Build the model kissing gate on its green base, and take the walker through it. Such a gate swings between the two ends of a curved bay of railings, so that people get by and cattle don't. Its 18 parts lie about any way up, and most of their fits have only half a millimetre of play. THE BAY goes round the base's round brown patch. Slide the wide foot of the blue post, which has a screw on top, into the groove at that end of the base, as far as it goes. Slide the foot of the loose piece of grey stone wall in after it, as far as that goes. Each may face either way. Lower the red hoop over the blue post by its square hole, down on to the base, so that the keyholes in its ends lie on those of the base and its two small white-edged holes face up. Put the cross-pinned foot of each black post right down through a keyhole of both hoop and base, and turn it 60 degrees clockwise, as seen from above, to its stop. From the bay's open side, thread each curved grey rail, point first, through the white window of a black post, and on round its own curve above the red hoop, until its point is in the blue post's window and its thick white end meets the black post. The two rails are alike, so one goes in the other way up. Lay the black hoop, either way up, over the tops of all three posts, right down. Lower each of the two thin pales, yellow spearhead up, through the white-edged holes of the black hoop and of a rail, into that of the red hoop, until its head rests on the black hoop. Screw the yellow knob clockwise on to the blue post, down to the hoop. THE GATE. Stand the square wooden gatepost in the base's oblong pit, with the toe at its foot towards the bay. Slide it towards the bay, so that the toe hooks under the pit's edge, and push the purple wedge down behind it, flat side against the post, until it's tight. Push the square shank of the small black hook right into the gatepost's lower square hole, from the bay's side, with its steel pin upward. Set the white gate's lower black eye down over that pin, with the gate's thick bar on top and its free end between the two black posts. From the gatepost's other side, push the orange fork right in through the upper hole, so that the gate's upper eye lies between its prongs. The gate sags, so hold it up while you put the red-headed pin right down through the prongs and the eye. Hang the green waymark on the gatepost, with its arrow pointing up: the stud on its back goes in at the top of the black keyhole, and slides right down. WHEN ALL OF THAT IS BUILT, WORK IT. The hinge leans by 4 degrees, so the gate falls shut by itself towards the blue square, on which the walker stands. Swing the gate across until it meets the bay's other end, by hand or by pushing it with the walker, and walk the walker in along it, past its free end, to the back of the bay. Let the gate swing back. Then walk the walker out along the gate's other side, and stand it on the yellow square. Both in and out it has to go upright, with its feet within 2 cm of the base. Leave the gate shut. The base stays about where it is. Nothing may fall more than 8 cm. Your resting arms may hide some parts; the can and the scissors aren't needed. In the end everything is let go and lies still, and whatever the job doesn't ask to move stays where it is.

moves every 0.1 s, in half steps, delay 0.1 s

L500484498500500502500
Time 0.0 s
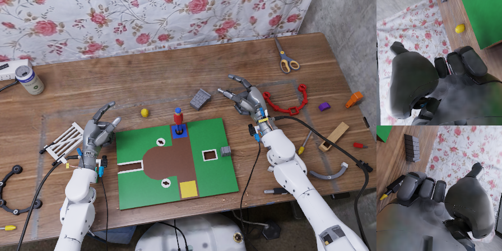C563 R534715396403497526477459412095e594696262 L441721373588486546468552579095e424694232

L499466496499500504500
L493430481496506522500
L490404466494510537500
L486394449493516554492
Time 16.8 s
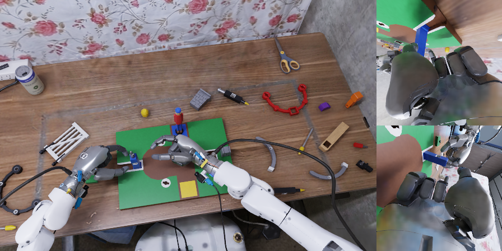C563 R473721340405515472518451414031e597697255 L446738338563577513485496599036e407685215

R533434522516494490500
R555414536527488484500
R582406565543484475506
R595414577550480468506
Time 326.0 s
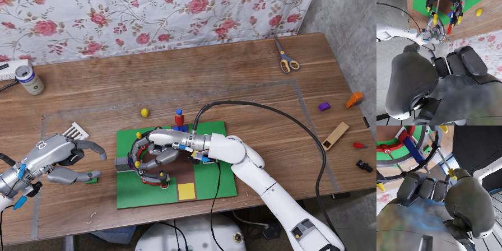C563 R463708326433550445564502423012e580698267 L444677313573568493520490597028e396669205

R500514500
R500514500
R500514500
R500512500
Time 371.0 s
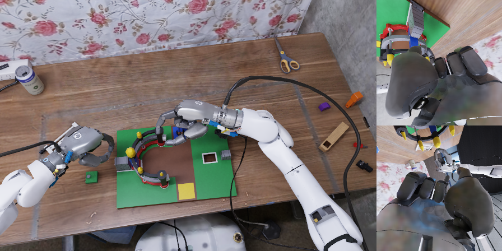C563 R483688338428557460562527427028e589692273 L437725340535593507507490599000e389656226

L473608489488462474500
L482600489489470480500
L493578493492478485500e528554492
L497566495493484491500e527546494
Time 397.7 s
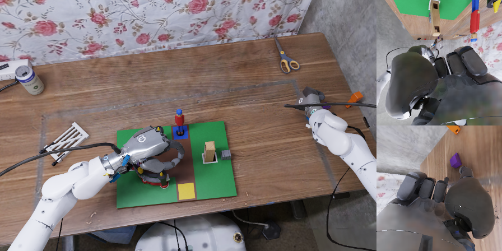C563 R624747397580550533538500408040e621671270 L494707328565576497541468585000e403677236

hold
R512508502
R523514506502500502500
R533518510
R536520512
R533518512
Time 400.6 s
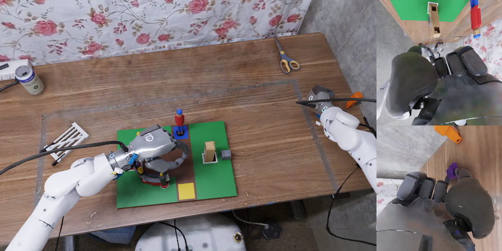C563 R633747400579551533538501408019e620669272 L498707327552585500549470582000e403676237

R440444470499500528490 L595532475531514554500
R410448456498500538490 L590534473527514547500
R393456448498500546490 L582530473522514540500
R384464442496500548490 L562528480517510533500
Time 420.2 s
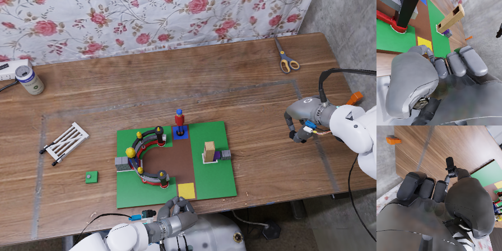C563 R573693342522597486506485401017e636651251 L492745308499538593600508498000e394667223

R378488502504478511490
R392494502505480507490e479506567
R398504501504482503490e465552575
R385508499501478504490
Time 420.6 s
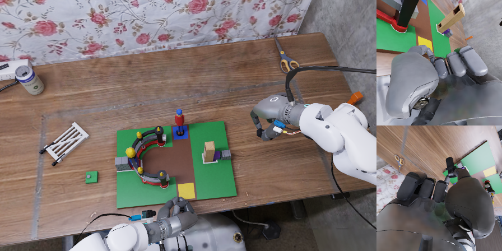C563 R550692343517598491520488403017e633648263 L492745308499538592600508498000e394667223

R374516499502474498490 Le503508492
R366528502505474493490 Le504508490
R363548497505472483490 L501498504
R369564496506472475490 L501496504
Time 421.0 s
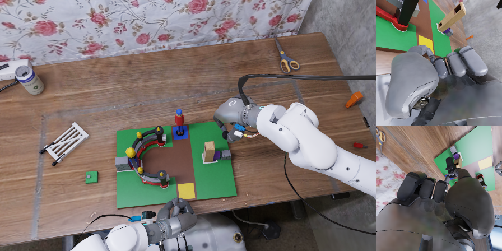C563 R525697343521598497536490407017e619660281 L491746307499539592600508498000e394668222

R383586495510478465490
R399602495513484458490e368514575
R424622491514492454490e375512554
R452632498520498453490
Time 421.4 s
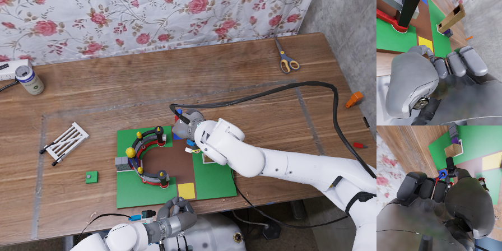C563 R503714344545589510544488411017e594669296 L491745308499538592600508498000e394668222

R480630497514504464490
R499622496511506473490
R514596502507508483490
R515576496503504492490e483512491
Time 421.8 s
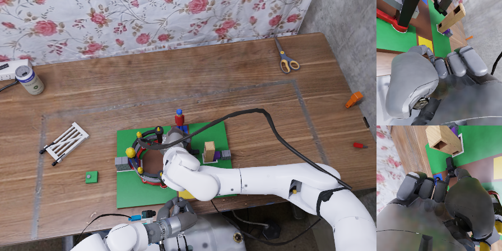C563 R498738344564575517539487409017e576675297 L491745308499538592600508498000e394668222

R514548502e498502500
R513532506
R509514508
R507504505
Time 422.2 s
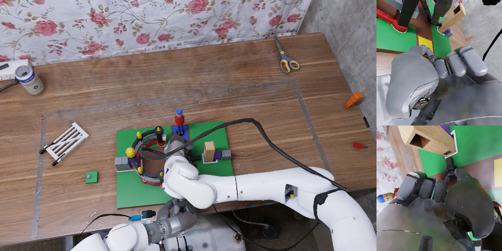C563 R500747344566574517538488408017e575677296 L491745307499538592600508498000e394668222

R503498505
R501498504
hold
hold
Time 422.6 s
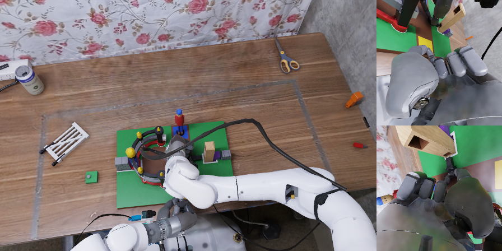C563 R501748344566573517538488408017e575677295 L491745307499538592600508498000e394668222

hold
R504496503504500501490
R508496503506500501490
R510500500506498503490
R509502497506498503490
R505502497
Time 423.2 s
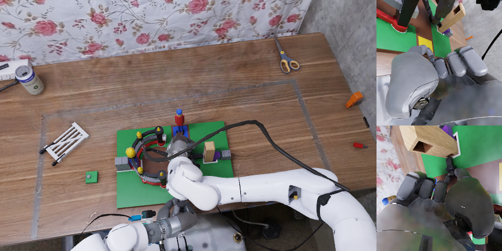C563 R502747345565574520538492408017e577677295 L491745307499538592600508498000e394668222

R501502494e499494506
R501502496e499494506
hold
hold
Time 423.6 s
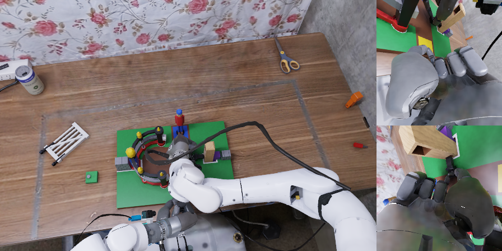C563 R503747345564574521538493408017e578677295 L491745307499538592600508498000e394668222

hold
R500502498500498500490
R501502496498496502490
R507502497
R510500502
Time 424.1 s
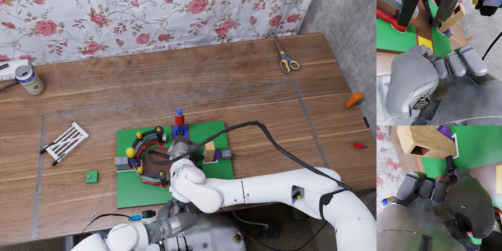C563 R503748344564574521539493408017e579676295 L491745307499538592600508498000e394668222

R508498503
R510498502
R508500501e503488509
Re499490508
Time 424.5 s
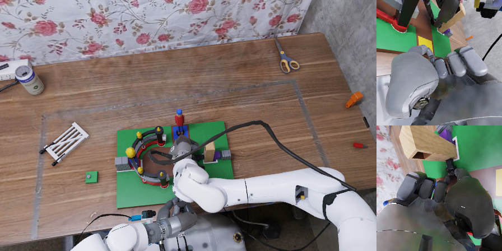C563 R504747344563575522540493409017e581676295 L491745307499538592600508498000e394668222

hold
hold
hold
R506500501502500500490
R510500502504502501490
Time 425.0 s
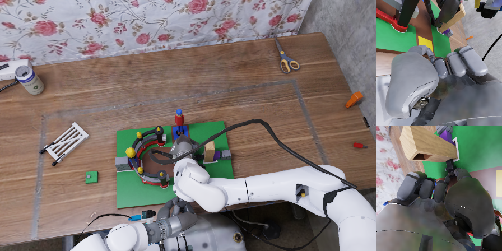C563 R505747344563574522540493409017e581675296 L491745307499538592600508498000e394668222

R516500503
R518500501
R516500503
R512500502e509488508
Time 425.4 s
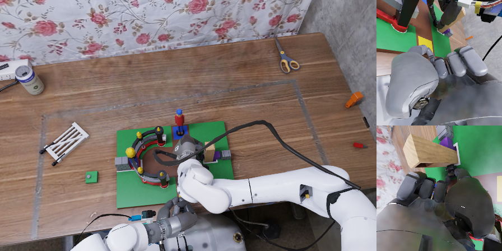C563 R508747345563574522539494408017e583674296 L491745307499538592600508498000e394668222

R506500501e503488509
R506500501
hold
hold
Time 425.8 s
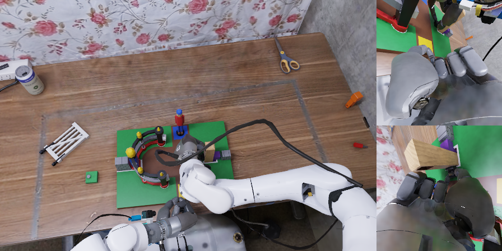C563 R509747345563574522539494408017e584673297 L491745307499538592600508498000e394668222

hold
R502500500500500498522
R502500500500500498522
R502500500500500500515
hold
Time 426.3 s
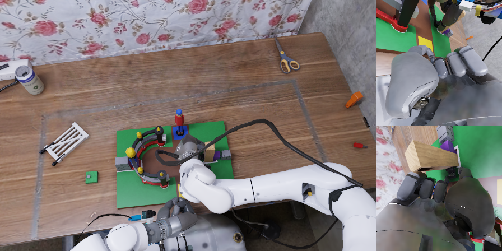C563 R509747345563574522539494408032e584673297 L491745307499538592600508498000e394668222

hold
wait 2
R494494497
R488488496
R483482495
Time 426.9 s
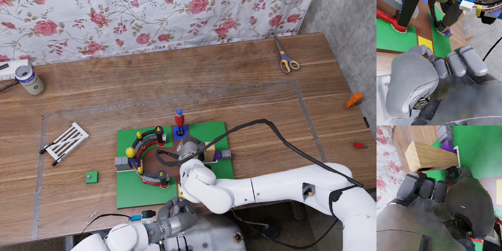C563 R509747345564574522539494408034e584673297 L491745307499538592600508498000e394668222

R476476496
R472470495
R468464495e472478522
R472470495e476476522
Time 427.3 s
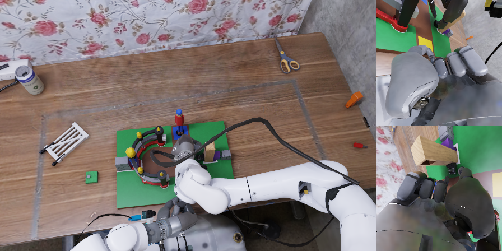C563 R506743343564574522539494408034e582672298 L491745307499538592600508498000e394668222

R482480497
R492494497
R494498497
hold
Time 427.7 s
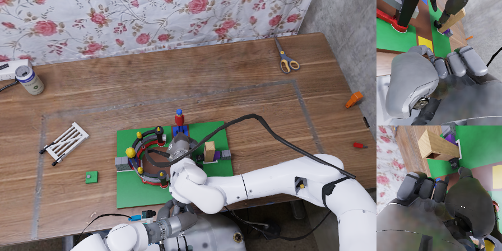C563 R503740343563574522539494408034e579669301 L491745307499538592600508498000e394668222

hold
hold
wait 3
L492486501500498500500
L486472500498496500500
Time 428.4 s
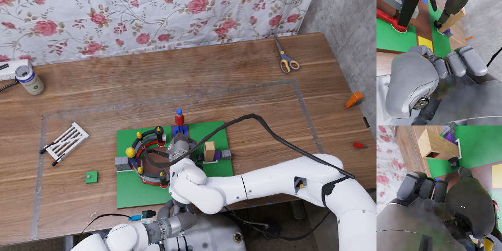C563 R502740343563574523539494408034e579669301 L491745307499538592600508498000e394668222

L451458504495484493500
L424452507492476488500
L417462510493476491514
L428472508493476491507
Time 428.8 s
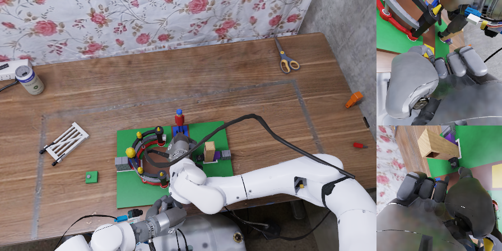C563 R502740343563574523539494408034e579669301 L483738307491543590600503508000e390658219

L439484504493480491505
L448488506493482491500
L448492506493482491505
L444490509495482493505
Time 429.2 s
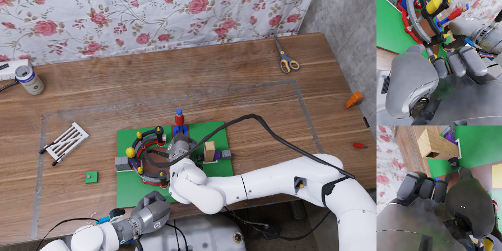C563 R502740343563574523539494408034e579669301 L470734308481550585597495524008e387647215

L431488515493476491512
L424486516490472488511
L407486521486462486515
L394484525485454481511e513516435
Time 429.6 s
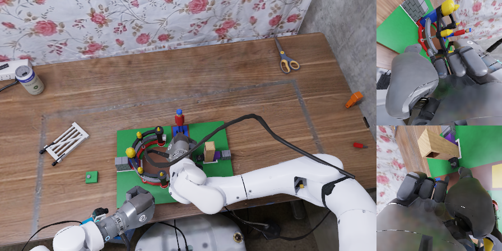C563 R502740343563574523539494408034e579669301 L457732309472559575590489543023e388645206

L388486530482448477518e519548426
L387488534478442472515
L395488543480440474516
L406492543480440474511e515548494
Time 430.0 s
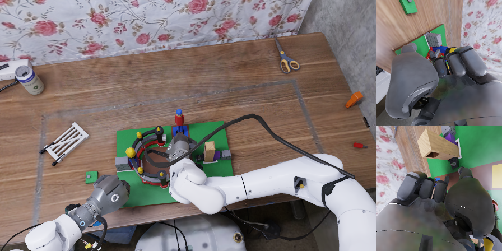C563 R502740343563574523539494408034e579669301 L437731314460576550564484575045e391651197

L426502542478440472505e517560509
L442510545477440470500
L462520546478442472500
L476530547478444474500
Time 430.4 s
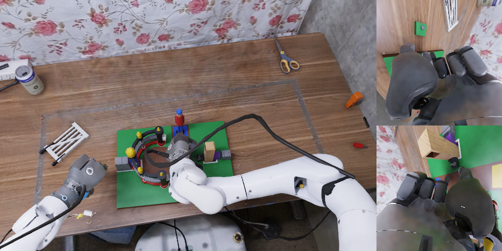C563 R502740343563574523539494408034e579669301 L422732322462591518521490597051e393660199

L496542536484460477500
L503546529490472484500
L502542512493484493500
L499532504496494497500
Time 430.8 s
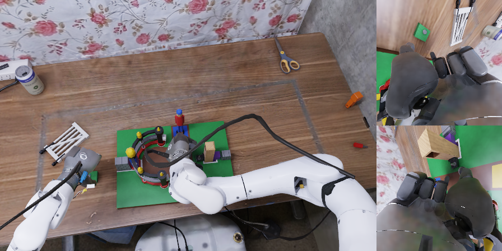C563 R502740343563574523539494408034e579669301 L420740328473596499493499600051e397670206

L496516501
L498506500
hold
hold
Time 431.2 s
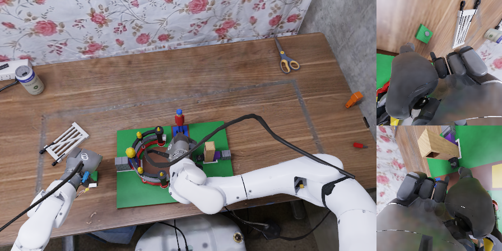C563 R502740343563574523539494408034e579669301 L420743328474596498491500600051e398672207

L497506508
L494512513
L488524510498500500500
L489532506
L488538500
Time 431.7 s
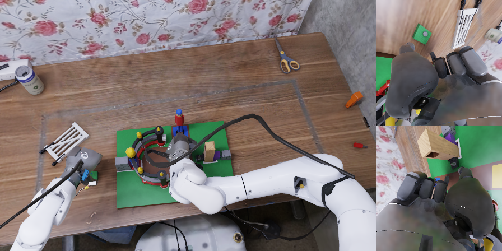C563 R502740343563574523539494408034e579669301 L419745330474596498492500600051e398674209

L490540498
L490536496
L492530497
L492524499
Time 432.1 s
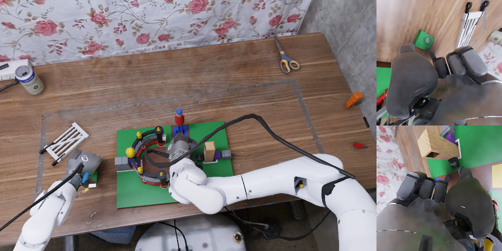C563 R502740343563574523539494408034e579669301 L417752330474596497492500600051e400675210

L494520499
L496512499
L498506500
hold
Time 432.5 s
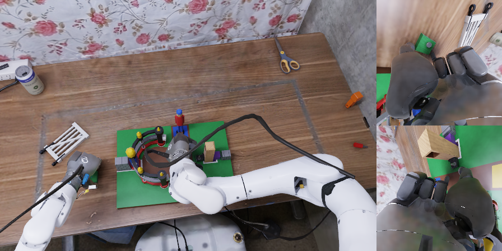C563 R502740343563574523539494408034e579669301 L416755330474596497491501600051e400676210

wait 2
L500500498
L502500498
L502500498500500500460
L502500498500500498460
L500500498500500498466
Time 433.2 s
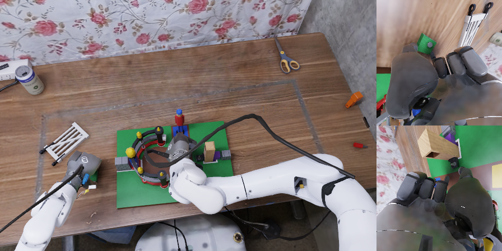C563 R502740343563574523539494408034e579669301 L416755330474597497492501600038e400676210

L500500498500500500466
L498500498500500500466
hold
hold
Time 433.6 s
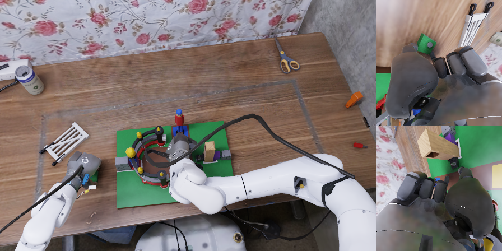C563 R502740343563574523539494408034e579669301 L416755330474597497492500600038e400676210

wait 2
R500486500502498500500 L500486500
R500470502504494501500 L500472500
R497438508515478505500 L500448510502494500490
R496414510523466508500 L503434519504490501490
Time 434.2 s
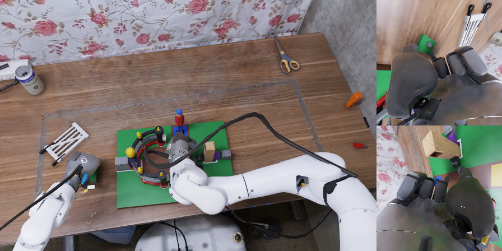C563 R502735343561574527543497410034e581666301 L416752330475597496491501600038e399675210

R494392509531454509509e586438506 L514404537512488512490
R492378511536446512509e605430493 L522382548516488523490
R494374511538444513511 L545366558521496534490
R496376510538446513508 L554366562521502542490
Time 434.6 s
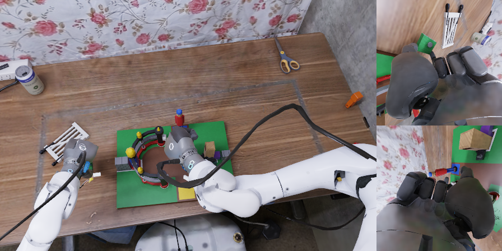C563 R500716345544569558567518428041e596657302 L417737335466594499483495598038e399675211

R496382512539448511508 L569374562520508550490
R498386514539448511505 L573380561520512560490
R497392518535450510505 L578394556518516564490
R499394520535454510500 L577408551513518565490
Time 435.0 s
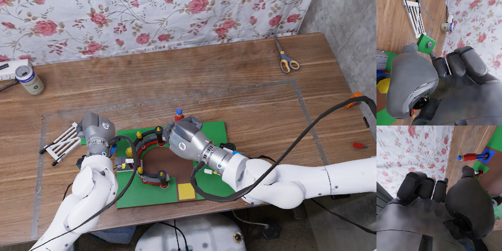C563 R496689347503549587587542474051e619641290 L426707348427567514493473596038e403679228

R496394526535454512500 L573420547511520567490
R497396532537456510500 L572426544511520569490
R497408540533462510500 L569438538509520568490
R493418541529464509500 L567442536509520568490
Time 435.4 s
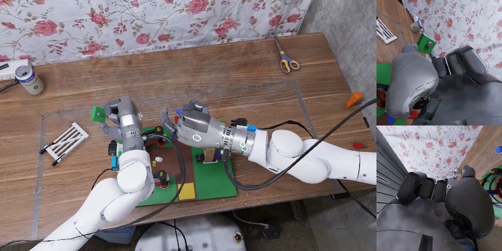C563 R494668349467526591585551516053e627633283 L439690357407523529521468592038e410681244

R488440545523472506500 L566448531509520568490
R484456544518480503500 L566454529509522568490
R488476535510490502500 L566460527506524570490
R493488529506498501500e487510516 L565462525506524570490
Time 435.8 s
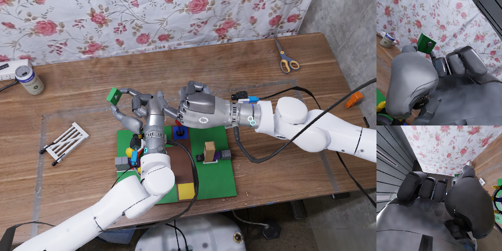C563 R491658356449511586577550539053e624631287 L451678363413473542548478585038e412678253

R496496513e493510507 L563464521508524570490
R499500506 L562468519508524570490
R500500502 L562474517509526568490
L560474514509528568490e469416541
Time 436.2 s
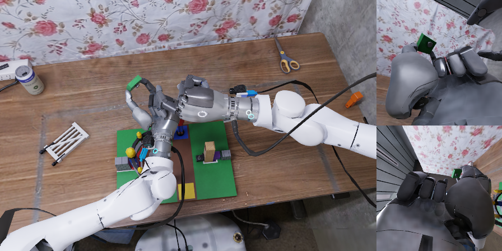C563 R490657359449510585577550540053e623632289 L464670368446433551567502574038e410669260

L557478512507528564490e467402541
L553474511510530562490
L547480510510532559490
L539482509511534557490
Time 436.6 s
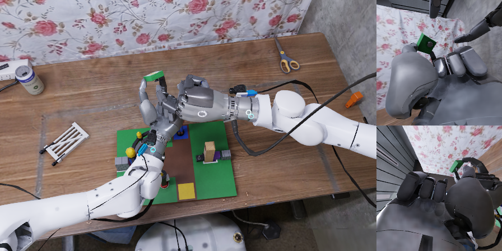C563 R490657359449509585577550540053e623632289 L476665370491415552574529560038e405650268

L518488511508534548490
L498492512506536539490
L480500511502524525490e519398517
L470502511500512512490
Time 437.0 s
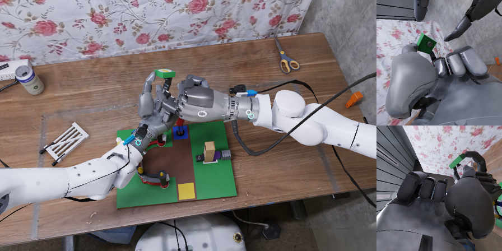C563 R490656359449509585577550540053e623632289 L481662372527415545576548544038e406623275

L483506505499506506490
L493502503e506488503
Le505492505
hold
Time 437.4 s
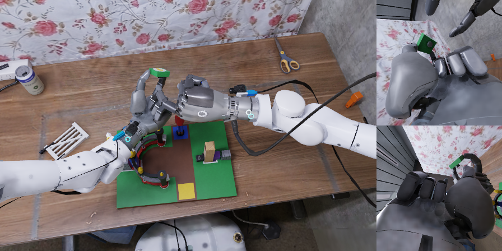C563 R490656359449509585577550540053e623632289 L478663373532416545576551541038e407617276

hold
hold
R494500511
R488500524498498500500
R484502534
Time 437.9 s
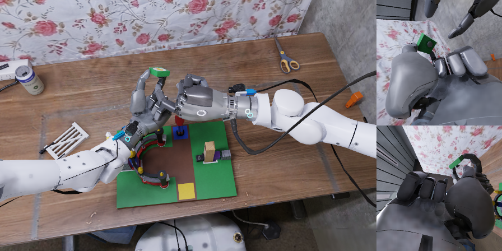C563 R489657360448510585577550541053e622632290 L478663373532416544576551541038e407616276

R481502539
R482502534
R485500526
R490502521
